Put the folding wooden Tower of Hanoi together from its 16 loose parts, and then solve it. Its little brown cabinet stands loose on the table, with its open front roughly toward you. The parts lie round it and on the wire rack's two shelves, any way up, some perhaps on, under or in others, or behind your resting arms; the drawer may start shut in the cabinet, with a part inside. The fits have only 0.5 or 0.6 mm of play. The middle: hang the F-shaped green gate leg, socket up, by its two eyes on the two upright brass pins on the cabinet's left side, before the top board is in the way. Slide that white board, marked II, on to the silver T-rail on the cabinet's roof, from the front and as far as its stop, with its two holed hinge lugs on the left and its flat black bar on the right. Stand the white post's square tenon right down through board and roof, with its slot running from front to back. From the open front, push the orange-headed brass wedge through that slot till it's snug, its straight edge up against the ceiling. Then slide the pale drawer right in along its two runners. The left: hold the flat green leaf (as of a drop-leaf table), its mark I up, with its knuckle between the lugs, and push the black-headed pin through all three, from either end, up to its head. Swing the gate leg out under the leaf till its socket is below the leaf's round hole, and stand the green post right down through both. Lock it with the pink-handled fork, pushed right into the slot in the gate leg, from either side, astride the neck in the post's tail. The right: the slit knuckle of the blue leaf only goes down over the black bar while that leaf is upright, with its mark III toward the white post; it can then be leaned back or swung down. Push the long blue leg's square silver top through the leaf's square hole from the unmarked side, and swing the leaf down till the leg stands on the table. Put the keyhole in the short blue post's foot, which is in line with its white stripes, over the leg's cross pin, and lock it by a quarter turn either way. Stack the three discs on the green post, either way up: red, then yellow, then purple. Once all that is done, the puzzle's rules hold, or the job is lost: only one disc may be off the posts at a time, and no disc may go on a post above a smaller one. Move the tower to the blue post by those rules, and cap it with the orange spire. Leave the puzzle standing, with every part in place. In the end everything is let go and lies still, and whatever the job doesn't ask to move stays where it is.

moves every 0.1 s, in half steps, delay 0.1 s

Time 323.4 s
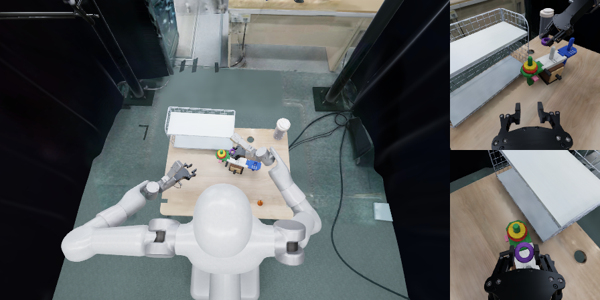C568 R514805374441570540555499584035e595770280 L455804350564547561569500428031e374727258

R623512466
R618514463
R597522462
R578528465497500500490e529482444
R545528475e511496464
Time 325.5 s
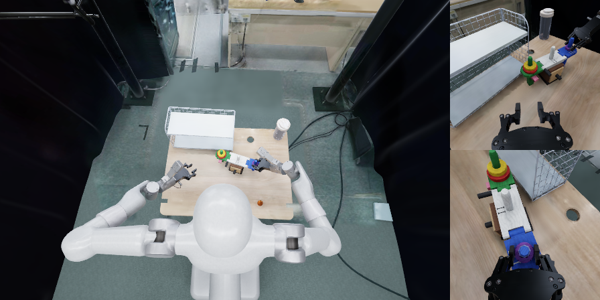C568 R542826365441571539555500584035e606766263 L455804350564547561569500428031e374727258

R497504500
hold
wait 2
R500500500500500500519
R500500500500500500519
R500500500500500500516
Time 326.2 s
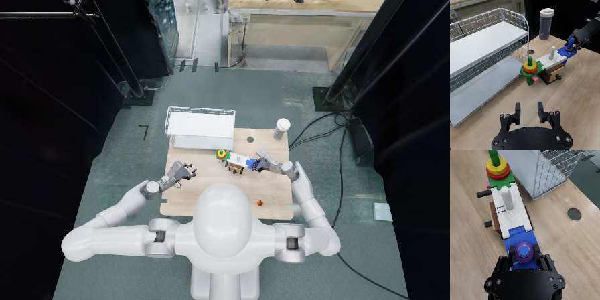C568 R542827364441571539555500584049e606766263 L455804350564547561569500428031e374727258

hold
hold
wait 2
R503494497
R509488495
R522476486
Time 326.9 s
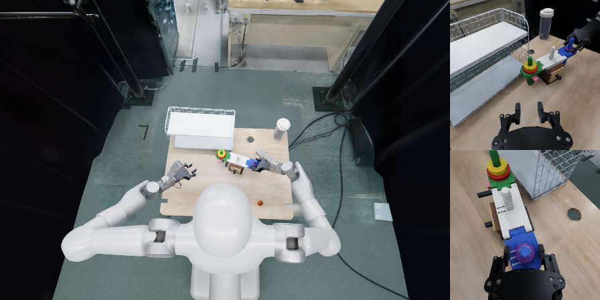C568 R543825364441570539555500584052e607765262 L455804350564547561569500428031e374727258

R532466478
R535450476
R533440474
R488430505502504509500
R442428534504510520500
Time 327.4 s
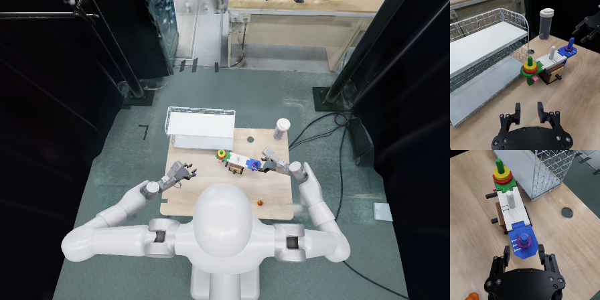C568 R546811362439568541557502582052e609763261 L455804350564547561569500428031e374727258

R398444550504508520511
R381464551503506513511
R366482543501498502508e422556569
R364494535501494492500
R363510525501490489500
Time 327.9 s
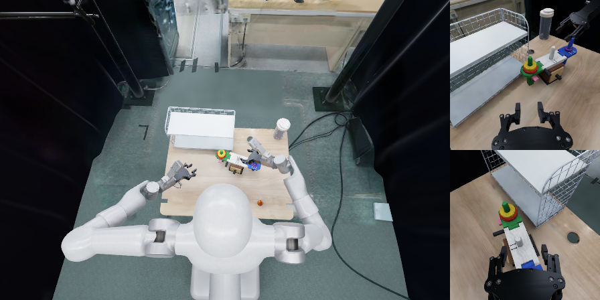C568 R520807371439566543559503580063e597771271 L455804350564547561569500428031e374727258

R372526520501488483500
R402540521501492489500
R426540527
R459536519
R472524511
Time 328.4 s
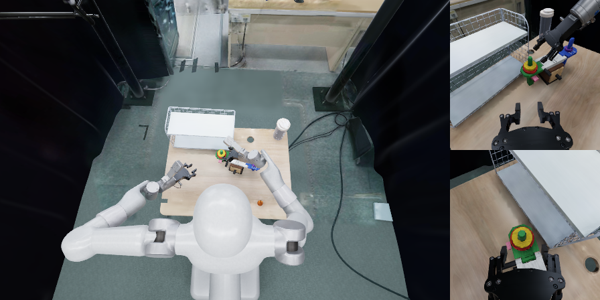C568 R498816376441571540555498584063e583775284 L455804350564547561569500428031e374727258

R490510506
R497502503
hold
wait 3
R491510505
R482522510500498500500
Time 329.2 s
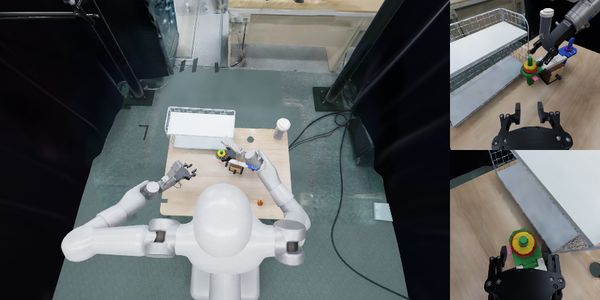C568 R496819378441571540555498584063e579776285 L455804350564547561569500428031e374727258

R476526512
R476526515
R482518510
R488510505
R494504502500498500460
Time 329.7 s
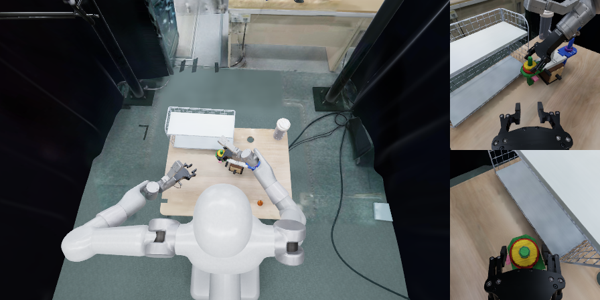C568 R492824380441571539554498584063e576776287 L455804350564547561569500428031e374727258

R497502503500498500460
R500500500500500500460
R500500500500500500460
R499500498500500500460
R500500500500500500460
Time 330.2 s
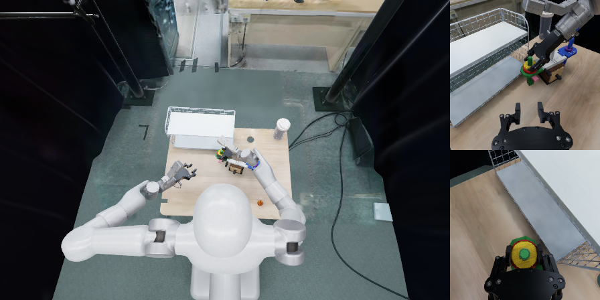C568 R491824381441571539554498584046e575776288 L455804350564547561569500428031e374727258

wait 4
R499494498
R499488498
R500468500
R501452502
R501438502
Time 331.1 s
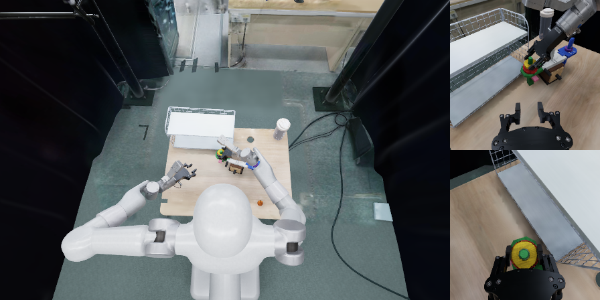C568 R491818380441571539554499584046e576775288 L455804350564547561569500428031e374727258

R501432502
R523440493
R545452485
R586484477
R609504470497500500490
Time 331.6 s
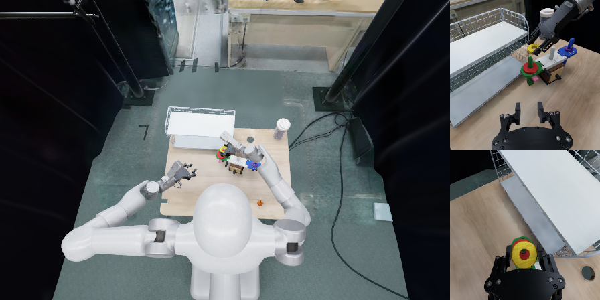C568 R499805377440570539553498585046e583773287 L455804350564547561569500428031e374727258

R606522473
R586526477
R550526481
R529524488
R510514494
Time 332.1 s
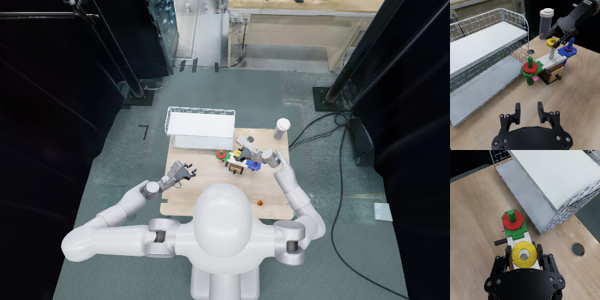C568 R516810373440570538553499585046e595771279 L455804350564547561569500428031e374727258

R507508496
R503502497
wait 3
R502506499
R502512499
R500520500
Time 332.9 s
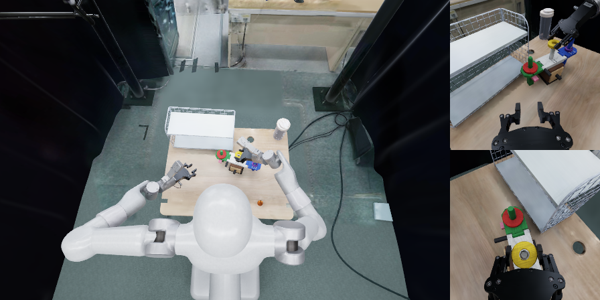C568 R517811373440571538553499585046e595771278 L455804350564547561569500428031e374727258

R499524498
R499536498
R499548498
R502556499
R500556497
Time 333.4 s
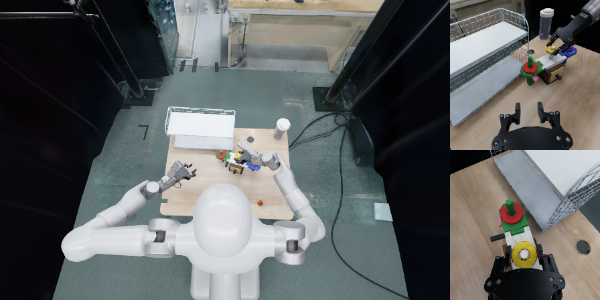C568 R517820373440570538553499585046e594772277 L455804350564547561569500428031e374727258

R499542498
R499528498
R500514500
R499506498
hold
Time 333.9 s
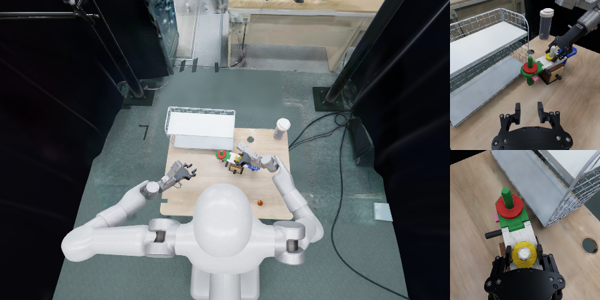C568 R517826373440571538553499585046e593773276 L455804350564547561569500428031e374727258

hold
R500502500500500500518
R500502500500500500518
R499502498500500500516
hold
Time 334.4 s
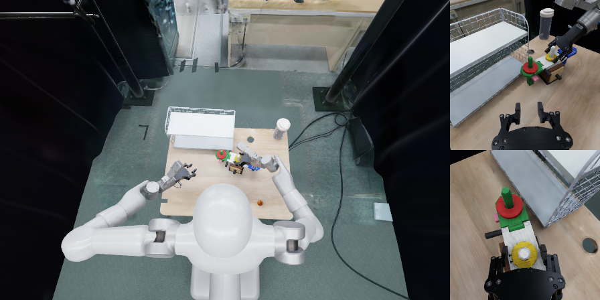C568 R517826373440571538553499585062e593773276 L455804350564547561569500428031e374727258

hold
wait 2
R503494497
R509490495
R524476488
R536464480
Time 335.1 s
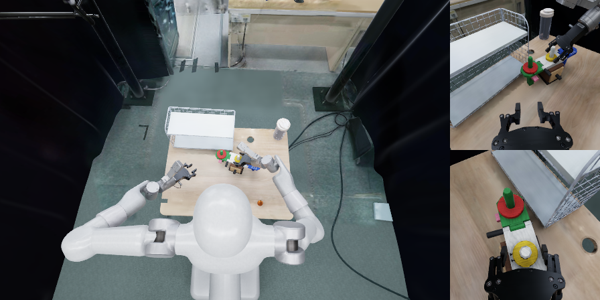C568 R519823371440570538553500585063e596771273 L455804350564547561569500428031e374727258

R554454480
R567450480
R598466479499502498490
R621484476499502498490
R612514471500504497493
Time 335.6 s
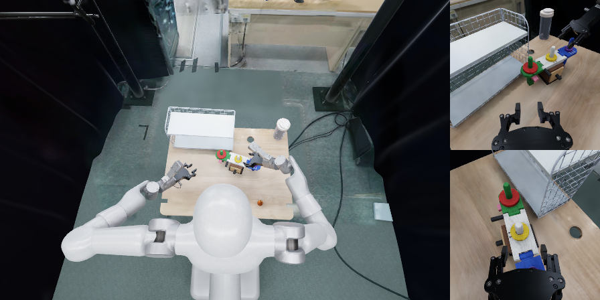C568 R537814366439570538553500585055e605766267 L455804350564547561569500428031e374727258

R584534466e526480447
R539540472e504500468
R512534487
R497516497
R499506498
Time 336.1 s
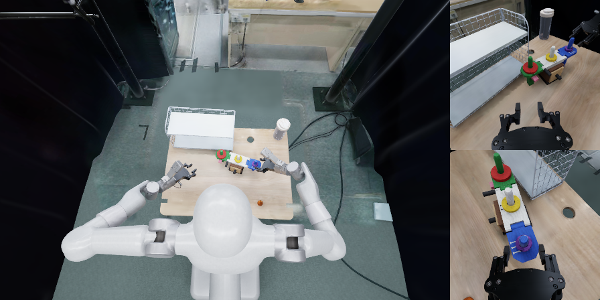C568 R547820362441570539554499584053e609763260 L455804350564547561569500428031e374727258

hold
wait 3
R492512506
R483522511500502500500
R476524515
R476522515
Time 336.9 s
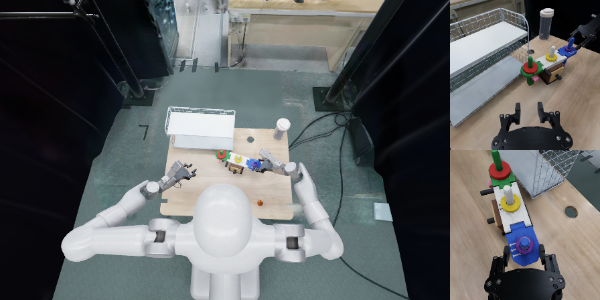C568 R544824363441571539555499583053e607765261 L455804350564547561569500428031e374727258

R482516513
R489510509
R497504505500500500460
R498500504500500500460
R500498503500500500460
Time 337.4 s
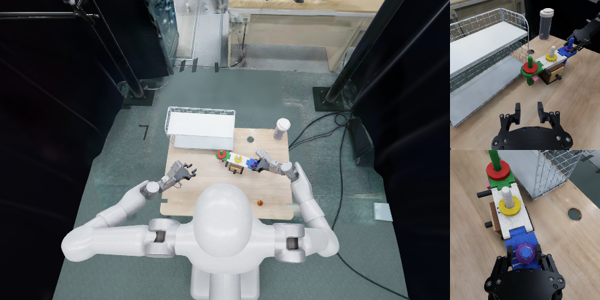C568 R542827365441570539555500583035e605767263 L455804350564547561569500428031e374727258

R501500502500500500467
R501500502500500500467
R501500502500500500467
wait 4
R499492498
R499484498
R500466500
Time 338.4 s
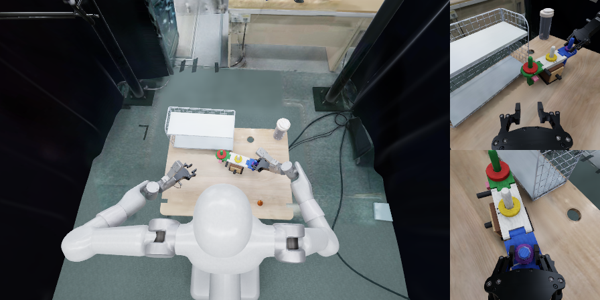C568 R541825365441571539555500583035e606766263 L455804350564547561569500428031e374727258

R503452500
R501436502
R503426503
R487424509
R472428513
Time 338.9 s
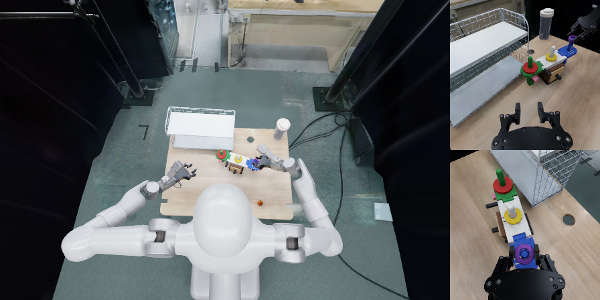C568 R540809365441571539556500583035e606766266 L455804350564547561569500428031e374727258

R430462526
R394498535
R393514531
R411512526
R446514517e456524522
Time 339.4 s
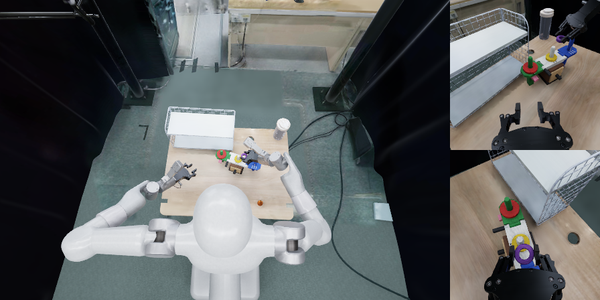C568 R521809371442571539555499583035e599770274 L455804350564547561569500428031e374727258

R467514507e469518510
R487508503
R496504501
hold
hold
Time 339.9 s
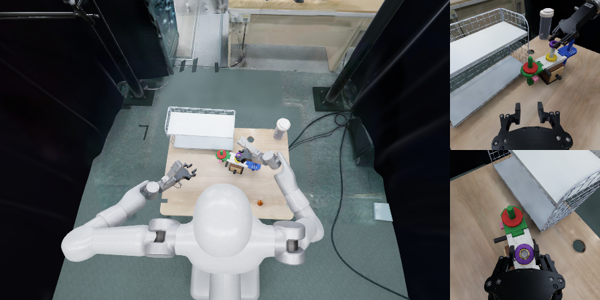C568 R517811373441570539555500583035e594773276 L455804350564547561569500428031e374727258

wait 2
R500506500
R500512500
R500522500
R500530497
R500546497
R502558499
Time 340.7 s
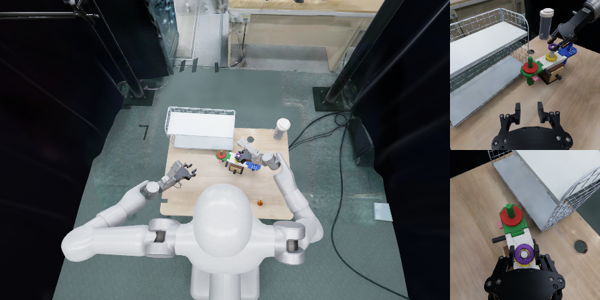C568 R517816373441570540555499584035e593773275 L455804350564547561569500428031e374727258

R500548497
R500532497
R500516497
R500506497
hold
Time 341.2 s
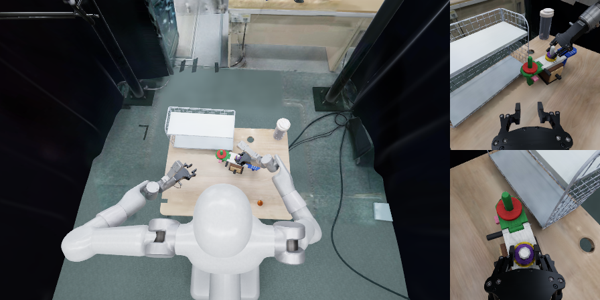C568 R517823373441570540555499583035e591775275 L455804350564547561569500428031e374727258

hold
R500502497499500498519
R502502499499500498519
R502502499500500500516
hold
hold
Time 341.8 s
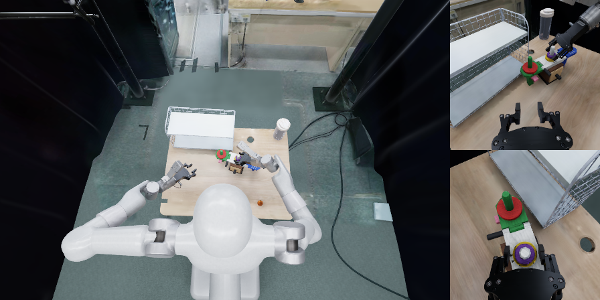C568 R517824373441571539555499584052e592774274 L455804350564547561569500428031e374727258

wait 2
R503496497
R509490495
R518478487
R527470482
R530458480
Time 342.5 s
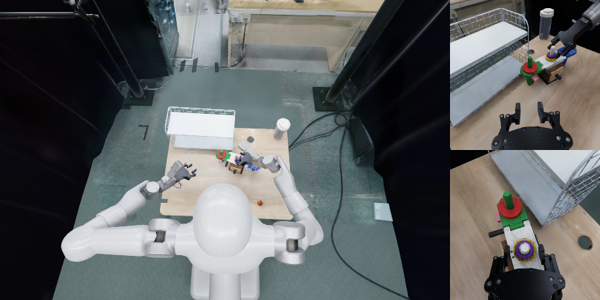C568 R520820371441570540555499583052e593774274 L455804350564547561569500428031e374727258

R530452480
R487466509499502498500
R445484537499504496500
R402500542500500500519
R389512537503498503519
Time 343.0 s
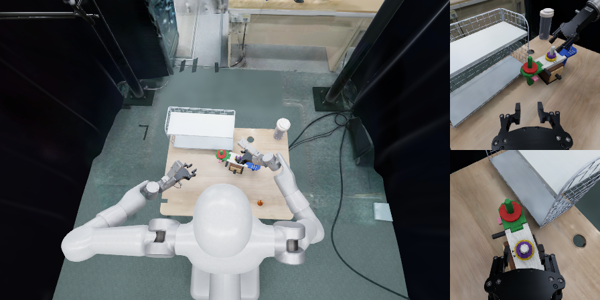C568 R514814374443572540557499582058e591774276 L455804350564547561569500428031e374727258

R402524521501496504513
R418524509501494504500
R450522506
R470516505
R488508505
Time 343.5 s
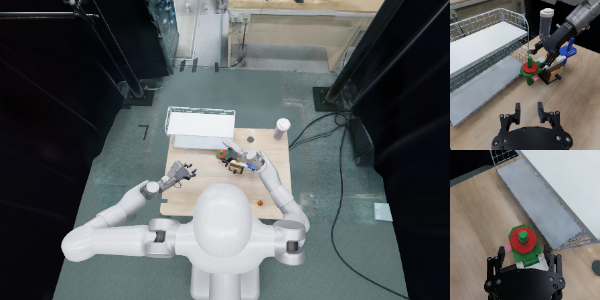C568 R497820377441571539555500584071e580777283 L455804350564547561569500428031e374727258

R493502501
hold
hold
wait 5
R492510506500498500500
R483522514
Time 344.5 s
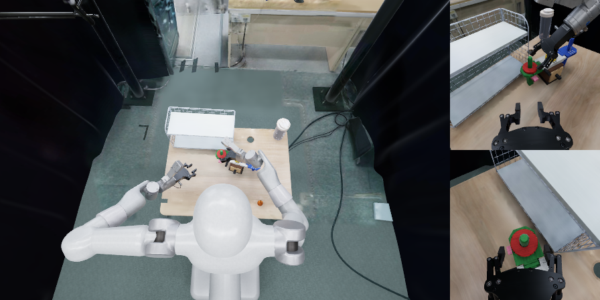C568 R496821378441571539554499584071e578777284 L455804350564547561569500428031e374727258

R477526517500498500500
R476524515
R482516510
R487510506
R494504502500498500460
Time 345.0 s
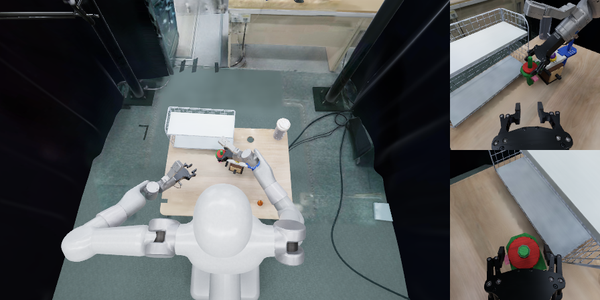C568 R492827380440571538554500584071e574777287 L455804350564547561569500428031e374727258

R498502501500498500460
R501500502500500500460
R500500500500500500460
R500500500500500500460
R500500500498500501460
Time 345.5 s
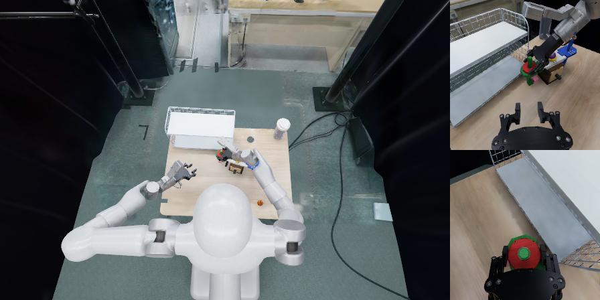C568 R491827381440571538553499585057e573777287 L455804350564547561569500428031e374727258

hold
hold
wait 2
R500492500
R500486500
R500466500
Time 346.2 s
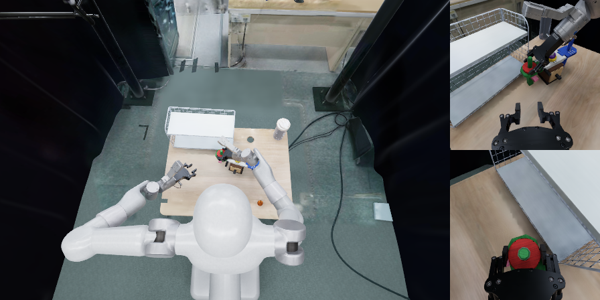C568 R491826380440571537553501585057e574777288 L455804350564547561569500428031e374727258

R501450502
R501432504
R503424503
R519426494
R535436486
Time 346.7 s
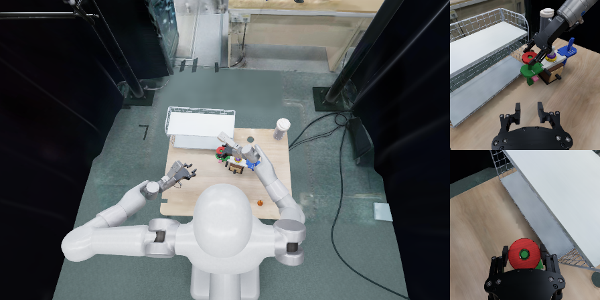C568 R493809379439571537553501585057e580774287 L455804350564547561569500428031e374727258

R581466478
R616490472
R638508471
R636508468
R633510465
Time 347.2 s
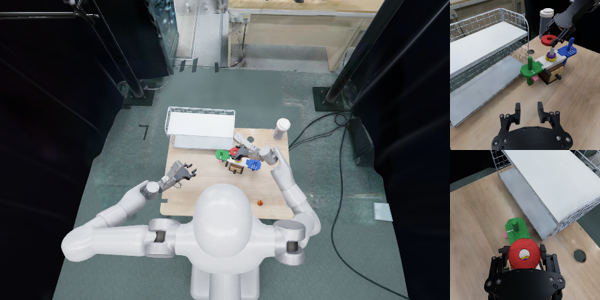C568 R517805373439570537553501585057e594771279 L455804350564547561569500428031e374727258

R629514464
R606522465e546480437
R586528466e531486444
R549528474
R525528484
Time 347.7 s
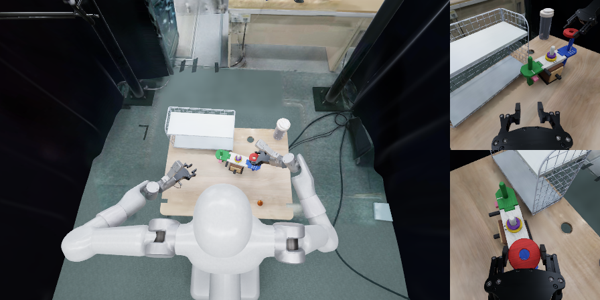C568 R541809366440570538553500585057e606766266 L455804350564547561569500428031e374727258

R508516491
R505506496
hold
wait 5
R500506500500500497490
R500510500
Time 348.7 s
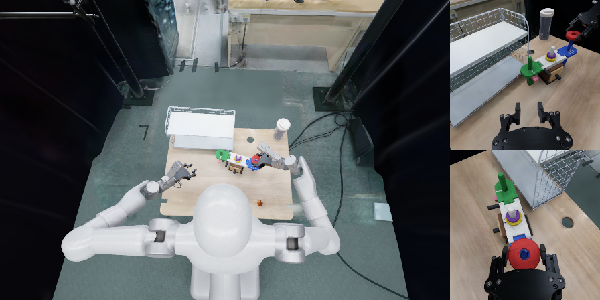C568 R542811365440571538553500585057e606766264 L455804350564547561569500428031e374727258

R499518498
R500522500
R499536498
R499548498
R497554497
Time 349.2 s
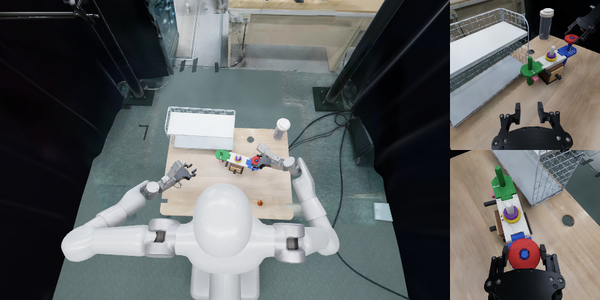C568 R542818366441571538553499585057e605767264 L455804350564547561569500428031e374727258

R497556497
R497542497
R497528497
R499512498
R499506498
